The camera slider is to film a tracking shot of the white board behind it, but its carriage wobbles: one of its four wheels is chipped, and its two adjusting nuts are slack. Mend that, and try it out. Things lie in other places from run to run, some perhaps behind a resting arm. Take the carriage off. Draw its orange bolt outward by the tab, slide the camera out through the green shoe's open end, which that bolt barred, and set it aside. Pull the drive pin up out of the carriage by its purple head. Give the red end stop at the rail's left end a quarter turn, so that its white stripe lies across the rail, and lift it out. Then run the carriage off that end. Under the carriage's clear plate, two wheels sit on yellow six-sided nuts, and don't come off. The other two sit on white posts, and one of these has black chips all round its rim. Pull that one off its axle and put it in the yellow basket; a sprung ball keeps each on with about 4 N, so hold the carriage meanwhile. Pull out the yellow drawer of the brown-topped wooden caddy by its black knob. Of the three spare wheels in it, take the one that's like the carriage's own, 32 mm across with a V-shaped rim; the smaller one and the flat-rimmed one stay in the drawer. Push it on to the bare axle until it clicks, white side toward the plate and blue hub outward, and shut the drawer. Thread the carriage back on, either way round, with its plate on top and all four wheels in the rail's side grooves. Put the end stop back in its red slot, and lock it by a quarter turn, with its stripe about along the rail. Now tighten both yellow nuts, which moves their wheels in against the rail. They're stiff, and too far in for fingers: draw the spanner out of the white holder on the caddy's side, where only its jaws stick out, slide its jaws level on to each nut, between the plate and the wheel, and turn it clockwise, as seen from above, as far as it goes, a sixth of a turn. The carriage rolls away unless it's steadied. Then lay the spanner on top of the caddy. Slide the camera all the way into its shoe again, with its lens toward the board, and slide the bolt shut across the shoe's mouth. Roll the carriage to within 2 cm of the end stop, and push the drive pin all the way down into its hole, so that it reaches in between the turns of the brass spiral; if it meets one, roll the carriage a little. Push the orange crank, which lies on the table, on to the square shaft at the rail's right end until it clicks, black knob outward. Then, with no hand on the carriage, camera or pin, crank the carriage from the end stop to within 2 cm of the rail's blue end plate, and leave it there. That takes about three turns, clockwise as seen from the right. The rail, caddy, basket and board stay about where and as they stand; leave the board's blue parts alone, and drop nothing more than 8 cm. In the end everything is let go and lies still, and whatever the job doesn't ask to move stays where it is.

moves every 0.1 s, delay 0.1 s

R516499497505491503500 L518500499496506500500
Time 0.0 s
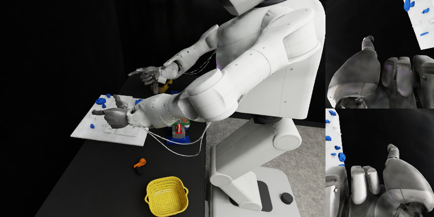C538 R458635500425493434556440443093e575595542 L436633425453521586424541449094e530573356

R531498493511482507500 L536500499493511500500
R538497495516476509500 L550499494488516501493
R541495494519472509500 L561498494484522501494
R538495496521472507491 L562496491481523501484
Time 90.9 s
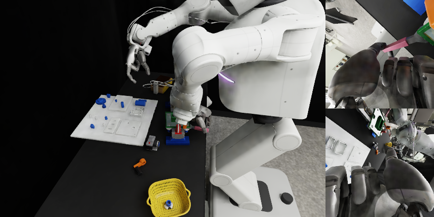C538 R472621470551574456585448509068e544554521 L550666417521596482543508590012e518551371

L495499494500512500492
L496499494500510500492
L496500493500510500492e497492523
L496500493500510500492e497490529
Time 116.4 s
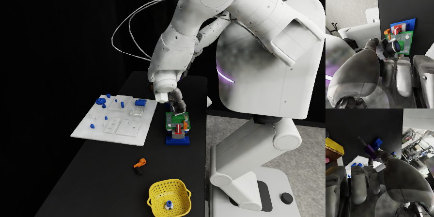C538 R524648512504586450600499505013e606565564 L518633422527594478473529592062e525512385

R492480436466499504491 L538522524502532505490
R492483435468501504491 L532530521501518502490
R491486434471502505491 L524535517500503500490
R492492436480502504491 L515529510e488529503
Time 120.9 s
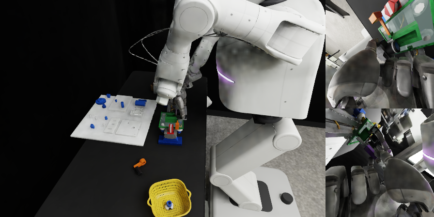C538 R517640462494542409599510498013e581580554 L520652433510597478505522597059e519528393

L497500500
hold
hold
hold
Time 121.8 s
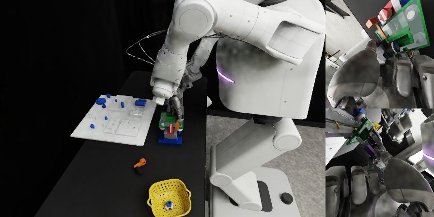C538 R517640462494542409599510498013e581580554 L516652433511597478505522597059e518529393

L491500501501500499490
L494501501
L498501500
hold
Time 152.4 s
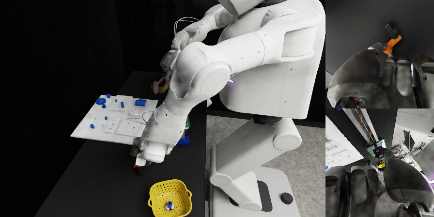C538 R513630470511597477591500541046e579570557 L476680384476596485447500585008e522557362

L498479500
L498480500
L499489499
L499497499
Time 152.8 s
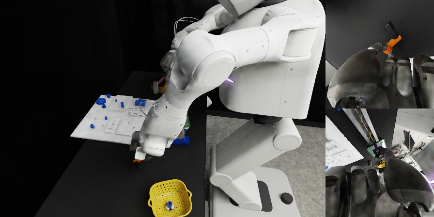C538 R513630470511597477591500541046e579570557 L476672384476596485447500585008e522550360

hold
hold
L502493502500488499496
L503485505501476498496
L503478510501469495496
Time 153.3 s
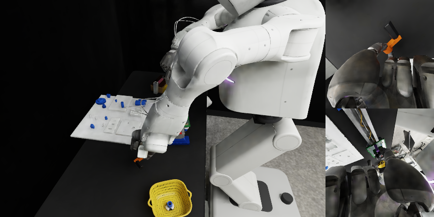C538 R513630470511597477591500541046e579570557 L477669385481596481432501574008e523546358

L507475515502465492496
L507475519503465490496
L508476520503465488496
L509476521504466485496
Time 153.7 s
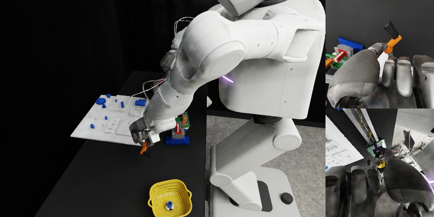C538 R513630470511597477591500541046e579570557 L480660392504598480407511534008e524540355

L509477522506468483496
L510478523507470481496
L511478523508470480496
L510478524510472478496
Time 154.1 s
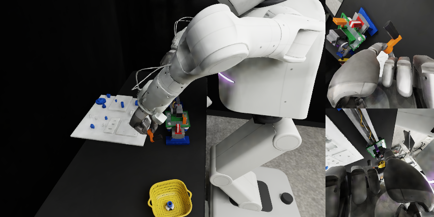C538 R513630470511597477591500541046e579570557 L485650402537593500408537489007e525537354

L510479524512474477496e499496504
R500486491500491506500 L511481524514475477496e498497504
R499471483500481511500 L510480525516477477496
R499466469502473515500 L511481525518479476496
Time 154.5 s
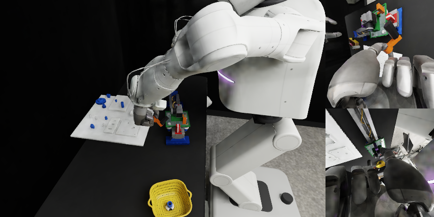C538 R513624466506597478584507554046e575567555 L490639415561567542441574468007e525537354

R499466458504469517500 L511483524520480476496
R499470454507467516500 L511484524522481477496e499510499
R498475454510467516500 L511485525523482477496e499511500
R498484457514469515500 L510487526525484479496
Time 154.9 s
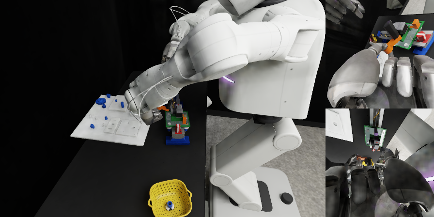C538 R512613450492599486551516584046e564562548 L494633425562529573476595482007e526542352

R497491461516470515500 L511490524526485481496
R496501474514477511500 L508494518521488485496
R497509484511484508500e482470469 L506498514516491489496
R498506493506492504500e492477483 L504500508509495494496
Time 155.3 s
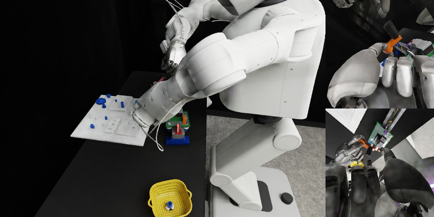C538 R511611437476597501513503599046e550552533 L498628434547487587502599514007e526551351

R499500498 L502501501
hold
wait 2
R498504495507508498495
R497509490514515495495
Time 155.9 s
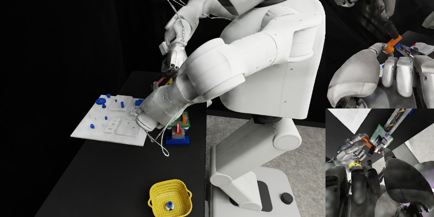C538 R510612435475597506512497599046e547547527 L499628435544481588505598519007e526553352

R497509487515516495495
R497508488514516495500e487489460
R498510494508509497500e493492476
R498511500503502500500
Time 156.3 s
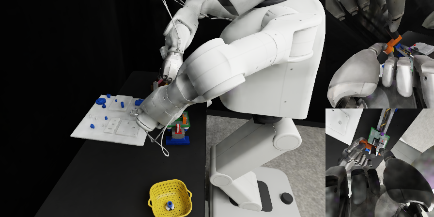C538 R509617431486594531533475591040e542545514 L499628435544481588505598519007e526553352

R498512503501501500496
R498512504
R498507502499500500465
R499502500499500500466
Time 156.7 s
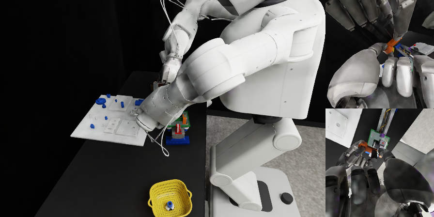C538 R508621432487594532534474590025e541546512 L499628435544481588505598519007e526553352

R499500500500500500489
R499500500500500500489
R499500500500500501489
hold
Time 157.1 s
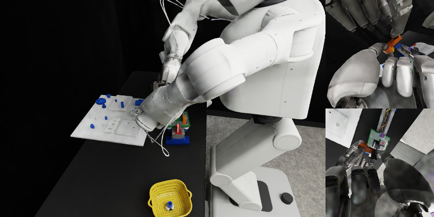C538 R508621432487594531534474591015e541546513 L499628435544481588505598519007e526553352

hold
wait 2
L500500500500500500534
L500500500500500500534
L500500500500500500523
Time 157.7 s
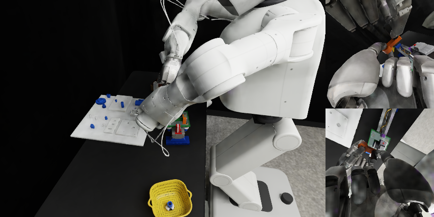C538 R508621432486594531534475591015e541546513 L499628435544481588505598519032e526553351

L500500500499500501505
hold
hold
hold
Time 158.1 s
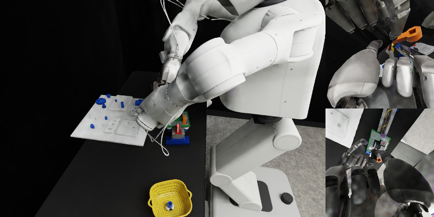C538 R508621432486594531534475591015e541546513 L499628436544481588504598519036e526553351

hold
hold
hold
hold
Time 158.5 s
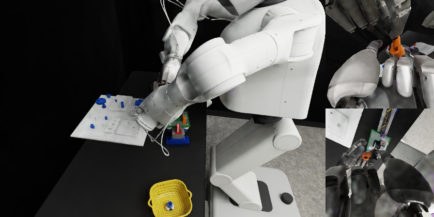C538 R508621432486594531534475591015e541546513 L499628436544482588504598519036e527553351

L494503489
L488505477
R502498512497509492490 L494515468490500504500
R503497525494518484490 L501524463480499509500
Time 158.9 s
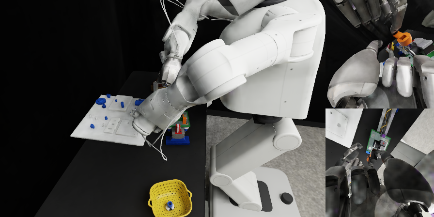C538 R508621433490595531536475590015e542547515 L496630429544485588503599515036e527553350

R502499539492524479490 L512534461476500516487
R503500547491527476490 L521543462475503521487
R502503552491528475490e522512541 L526546466480505524481
R502506554491529475490e525511539 L529547470484508527487
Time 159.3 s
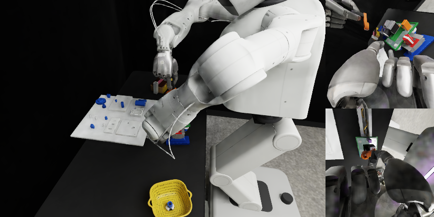C538 R510621453536593511560468573015e550554531 L504650410544534583470593478015e533548342

R502510556491529476490 L530547477488510528488
R502513556490529476490 L529544485493512528492
R503517555490529476490 L522533497496510522500
R503521556490529477490 L515523507499508517500
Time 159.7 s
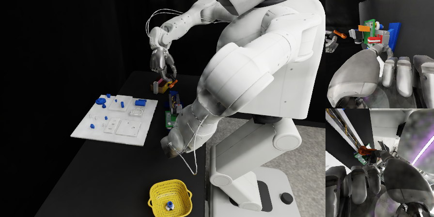C538 R511625474562576480572454553015e560560544 L514667403537559572436572474000e535552340

R504526555490529477490 L508511506500505509500
R504530554490530477490 L504503501
R505534552490531478490
R504537551490531480490
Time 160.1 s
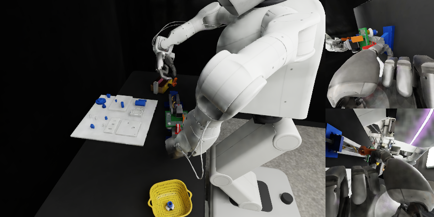C538 R512636497565546440571436528015e570569552 L517671405534563569427564478000e534556342

R504540546491531481490
R505540541491531482490
R505534530493526486490
R503527519495521489490
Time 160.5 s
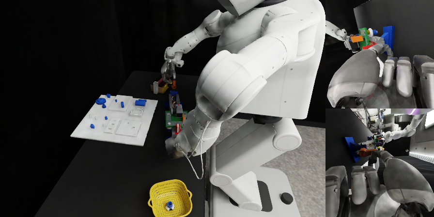C538 R513652516538520410559420508015e577579553 L517671405534563569427564478000e534556342

R502519508496518492490
R502514501497516493490
R501507500499509496490
R501502501
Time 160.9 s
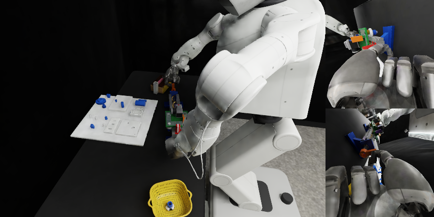C538 R514660520515511402550413498015e582583554 L517671405534563569427564478000e534556342

R500500500
hold
hold
R499501496499500500490 L499500506
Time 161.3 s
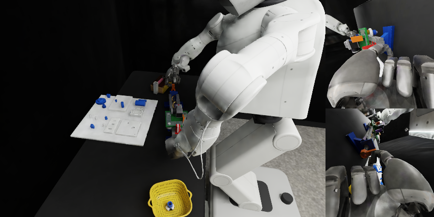C538 R514660520515511402550414498015e583582554 L517671405534563569427564478000e533556342

R499501491 L499501512
R500501493 L500501512
L500500510
R500500498 L499500507
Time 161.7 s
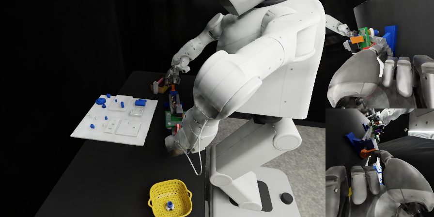C538 R514660517515510402550414499015e583583554 L516671409535563569427564478000e532557344

R500500496 L500500505
R500500495 L500500503
R500500495
R500500495
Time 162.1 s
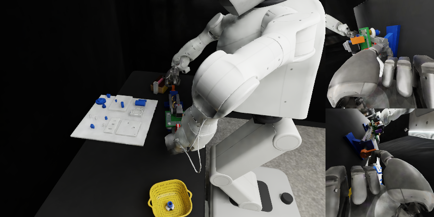C538 R514660516515510402550414499015e583583554 L517671411535563569427564478000e532557345

R500500495
R500500497
hold
hold
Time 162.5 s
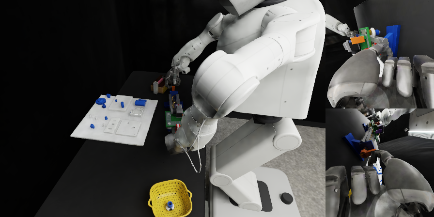C538 R514660514515510402550413499015e583583554 L516671411535563569427564478000e532557345

hold
R500500497
R500500495
R501500495
R501500495
R500500495
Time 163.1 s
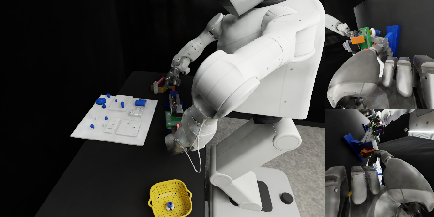C538 R514660512515510402550414499015e583582554 L516671411535563569427564478000e532557345

R500500495
R500500494
R500500494
R500500495501501500490
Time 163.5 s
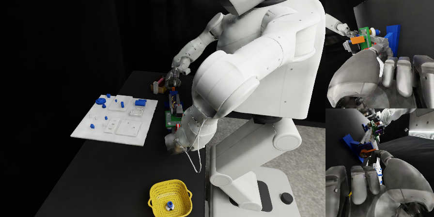C538 R514660510515510402550414499015e583582554 L516671411535563569427564478000e532557345

R501500495
R501500497
hold
hold
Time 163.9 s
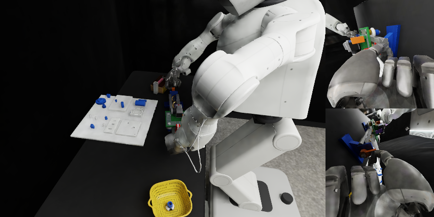C538 R514660509513511402550414497015e584582555 L516671411535563569427564478000e532556344

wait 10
R501500498500499500522 L500498490499501501500
R501500498500499500522 L500496481498503503500
R501501498500499500513 L494490466492511510500
L490484454487518516500
L484482447485519519500
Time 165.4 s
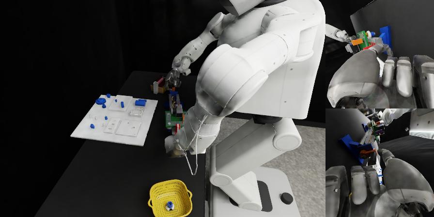C538 R514660508514511402550414497030e584582555 L516668399536573558418554483000e534551341

L482483443484520519500
R500500501509494509500 L481485442484520519500
R500500502518488518500 L480487442483520518500
R498499502521486523500 L480489442482521517500
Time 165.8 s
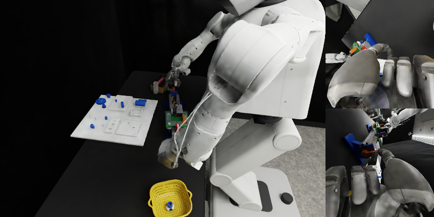C538 R515661508519523405559419493030e584580556 L509662374525593527403526501000e538539337

R498500502524484526500 L480490442482521517500
R499499502525483526500 L482495447483521516500
R499499502524484526500 L483500452483521515500
R498500503525484526500 L490507467486517511500
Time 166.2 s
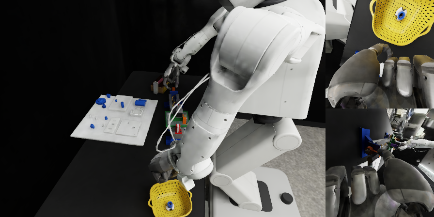C538 R515661509524564427587452487030e588574559 L500659350504600496404505529000e538533338

R499500503525483526500 L495512481490512508500
R499499502520486522500 L499508492495506503500e503509495
R499499502516490518500 L501503499e510503489
R499500500509495509480
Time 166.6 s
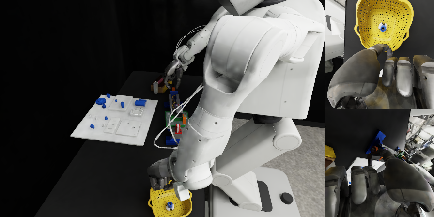C538 R514661510508592461600492501030e592571561 L498662343493598484410501543000e536536340

R499500498502499502480
R500500499500500500483
R500500500500500500489 Le504500496
R500500499500500500489 Le504500496
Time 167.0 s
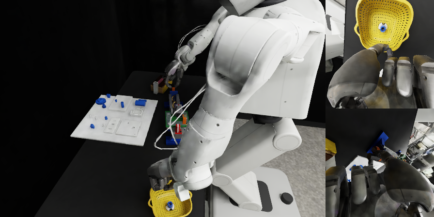C538 R514661509506593463600494501015e593570561 L498662343493598484410501543000e537536338

R500500499500500500489
hold
hold
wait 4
R496500500
